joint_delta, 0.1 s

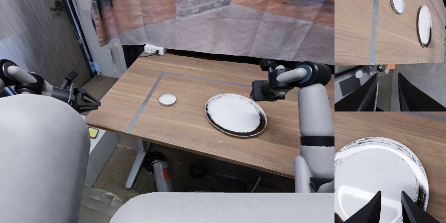R joints -6 20 14 -124 44 89 19, 557 -279 126, 61 1 -80, 0 -100 -1, 25. L joints -19 70 -7 -91 82 70 -43, 490 316 137, 28 -77 -57, -13 -62 77, 24. Torso joints 694. Base. Camera 64 60 544, 70 0 -72, 0 -100 0

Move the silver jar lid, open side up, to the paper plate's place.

L500500500500500500500499 B510497503
